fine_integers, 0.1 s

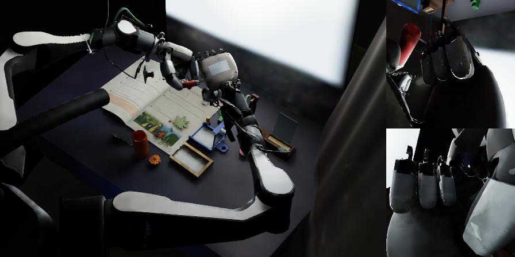R 504 0 263, 3 74 -67, -54 -55 -64, 38, tips 21 100 75, 23 39 82, 9 71 10, 26 66 -2, 39 65 -17. L 504 73 194, -43 -90 -7, 84 -38 -39, 16, tips 37 -84 74, 36 -38 79, 25 -66 19, 40 -65 2, 52 -63 -12. Camera -208 -462 1119, 51 36 -79, 58 -82 0
50361,-10,26254,-22171,6653,2618,3766,2134,10033,7508,2336,3877,8170,923,7097,995,2575,6561,-221,3900,6536,-1726,50386,7267,19393,14547,13825,-17434,1574,3695,-8402,7414,3560,-3778,7866,2545,-6619,1879,3952,-6497,212,5227,-6278,-1177

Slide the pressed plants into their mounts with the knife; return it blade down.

50473,-2442,28319,-22119,6730,2584,4529,2138,9991,7502,2338,3914,8160,923,7097,994,2575,6561,-221,3902,6537,-1723,50469,7085,19697,14439,13724,-17491,0,3696,-8417,7419,3560,-3773,7868,2545,-6619,1879,3952,-6497,212,5226,-6278,-1178
